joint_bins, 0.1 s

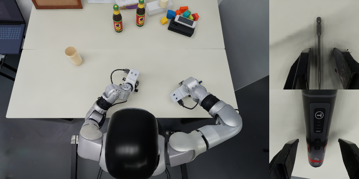R joints -65 -77 78 -10 -18 9 65, 279 -251 35, 14 -20 -97, 82 58 0, 58. L joints -37 17 -26 -7 -63 67 44, 327 20 12, 63 -28 -73, -40 -92 0, 31. Camera 38 8 808, 29 1 -96, 6 -100 1

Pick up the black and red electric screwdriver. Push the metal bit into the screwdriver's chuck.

129 130 129 130 127 128 126 179 128 128 127 130 129 126 126 92
